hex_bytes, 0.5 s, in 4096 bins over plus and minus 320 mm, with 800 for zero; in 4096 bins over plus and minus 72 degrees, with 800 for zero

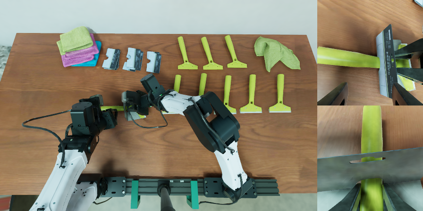R -127 775 268, -79 60 -6, -6 2 100, 23. L -187 692 217, 20 73 65, 93 -35 11, 44. Camera 794, 1 94 34, 100 -1 0

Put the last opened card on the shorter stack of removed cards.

800800800800800800FFF74D8718877EB7F483B3FA
